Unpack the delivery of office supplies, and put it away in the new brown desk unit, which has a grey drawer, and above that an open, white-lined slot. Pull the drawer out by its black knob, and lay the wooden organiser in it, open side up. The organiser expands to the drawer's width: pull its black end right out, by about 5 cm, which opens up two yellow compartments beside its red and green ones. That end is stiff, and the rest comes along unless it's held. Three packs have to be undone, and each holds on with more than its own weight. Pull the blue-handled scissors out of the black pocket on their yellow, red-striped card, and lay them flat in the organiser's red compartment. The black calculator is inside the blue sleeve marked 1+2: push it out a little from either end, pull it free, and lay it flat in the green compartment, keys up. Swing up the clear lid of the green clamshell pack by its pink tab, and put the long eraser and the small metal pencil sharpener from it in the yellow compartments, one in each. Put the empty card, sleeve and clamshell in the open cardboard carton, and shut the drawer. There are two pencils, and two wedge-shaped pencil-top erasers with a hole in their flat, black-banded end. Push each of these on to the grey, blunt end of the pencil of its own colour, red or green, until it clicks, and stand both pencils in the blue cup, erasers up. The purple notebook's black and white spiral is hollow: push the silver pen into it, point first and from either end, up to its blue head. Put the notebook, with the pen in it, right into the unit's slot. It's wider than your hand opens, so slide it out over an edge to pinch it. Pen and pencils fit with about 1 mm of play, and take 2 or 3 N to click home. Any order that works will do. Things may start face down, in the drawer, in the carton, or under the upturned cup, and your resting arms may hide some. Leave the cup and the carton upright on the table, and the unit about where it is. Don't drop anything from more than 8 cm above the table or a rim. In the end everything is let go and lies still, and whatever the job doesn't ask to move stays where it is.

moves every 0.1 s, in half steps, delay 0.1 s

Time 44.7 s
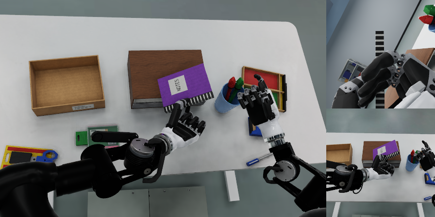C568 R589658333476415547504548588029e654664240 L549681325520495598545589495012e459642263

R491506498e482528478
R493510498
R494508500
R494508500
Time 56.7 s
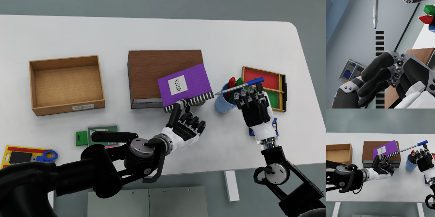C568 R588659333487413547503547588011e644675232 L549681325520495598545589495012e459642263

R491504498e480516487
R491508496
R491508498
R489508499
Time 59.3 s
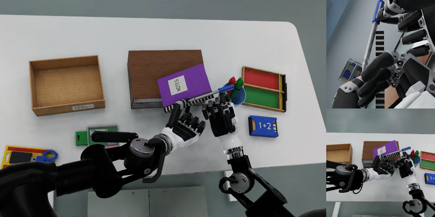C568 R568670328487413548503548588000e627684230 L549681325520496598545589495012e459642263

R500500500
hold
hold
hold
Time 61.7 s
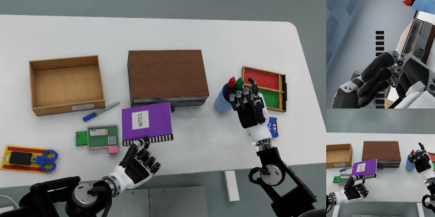C568 R587660332487413547503548588026e639679229 L519696297534487593534594500012e438634240

L445526465500500506492
L475512490
L496500499
hold
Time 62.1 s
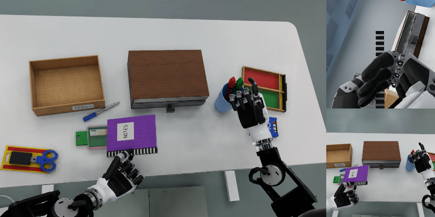C568 R587660332487413548502548588026e639679229 L513699292534489593532595500012e437634237

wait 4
L538512517501502510492
L575524533499504521492
L608520539501508518492
L612518538501508518492
L610520539501508518492
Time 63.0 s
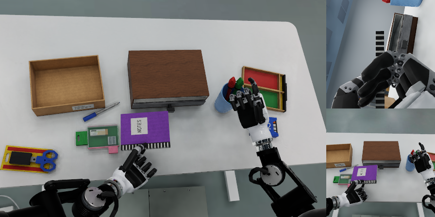C568 R587660332487413548502548588027e639679229 L529706301537496593513599499012e447643249

L612518538501510518492
L612520538499510521492
L612520538501510520492e603548553
L574508521503508510492e565532526
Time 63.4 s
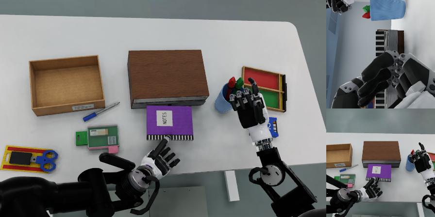C568 R587660332487413548502548588027e639679229 L548710309541502591498600499012e460651259

L533502499
L507502496
hold
hold
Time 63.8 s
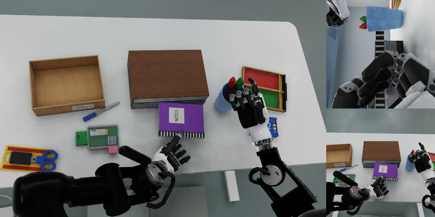C568 R587660332487413548502548588027e639679229 L551711309542502591498600499012e466653261

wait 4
L501500512500496500492
L502500524
L506498529500496500492
L506498529500494500492
L509498533500492500492
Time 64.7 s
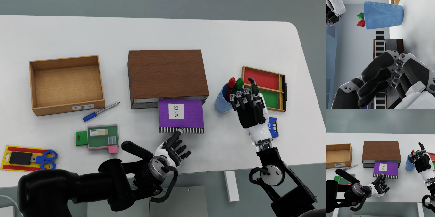C568 R587660332487413548502548588027e639679229 L551711315539502592498600498012e468653263

L510500539500492500492
L512500544500492500492e531490523
L511500541500492500492e531488523
L512494538502494499491
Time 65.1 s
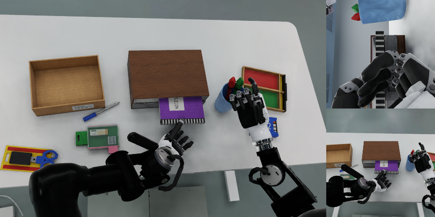C568 R587660332487413548502548588027e639679229 L552712324532503595497600498012e474653266

L508498529
L504498522
L501498518
L502498516
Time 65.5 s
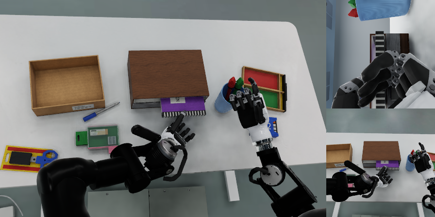C568 R587660332487413548502548588027e639679229 L553712328531503595497600497012e476652268

L502498514
L502498508e507484511
L502500508e508484512
L501498512
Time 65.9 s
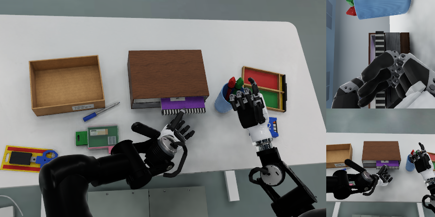C568 R587660332487413548502548588027e639679229 L553712330531503595497600498012e477650269

L499502513
L500502508
hold
hold
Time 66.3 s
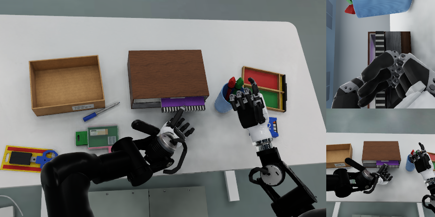C568 R587660332487413548502548588027e639679229 L553712331531503595497600498012e478649270

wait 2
L501500498500500500522
L501500498500500500522
L502500499500500500513
hold
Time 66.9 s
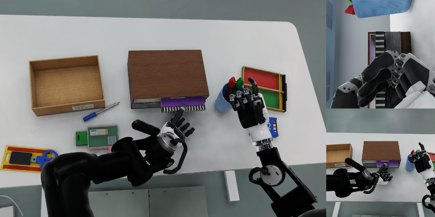C568 R587660332487413548502548588027e639679229 L553712331531503595497600498024e478650269

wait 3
R479536491481496497500 L500496471
R458572482461492494500 L503492443502502501500
R448584475455488496500 L483488438513526525500
R449578472458488497500 L459480449524548551500
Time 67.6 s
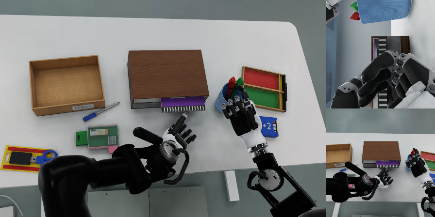C568 R580672329482426565500566575027e639679227 L553712321540502592489599502024e474647269

R448578470460490496500 L424470471532550556500
R447578471460490496500 L404468481531548552500
R445580473458488497500 L388476485525542547500e441398495
R446576477458488497500 L386476492524538541500e449402487
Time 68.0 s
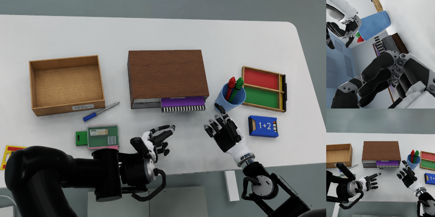C568 R568692323473455585498588547027e636680228 L532709312572509569457583535024e463630269

R447576487453488496500 L389476497525534537500
R449582495452484499500 L387482497524532535500
R469542502470492498500 L433486504513516519500
R484534525471494493500e553408656 L433488506513514519500
